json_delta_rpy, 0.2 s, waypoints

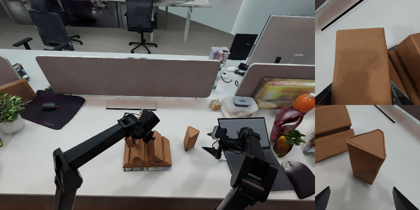R 373 -341 148, 44 74 -52, 88 -47 7, 87. L 389 27 210, 59 14 -79, -30 -87 -38, 68. Camera -72 -56 878, 69 -2 -72, 1 -100 3

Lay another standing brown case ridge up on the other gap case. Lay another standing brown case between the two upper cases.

{"right": {"position": {"x": 1.2, "y": 3.0, "z": -6.2}, "rotation": {"roll": 3.0, "pitch": 2.6, "yaw": -1.8}, "grip": 1.00}, "left": {"position": {"x": -17.6, "y": -29.6, "z": -8.7}, "rotation": {"roll": -13.3, "pitch": -3.3, "yaw": 14.2}, "grip": 0.57}}
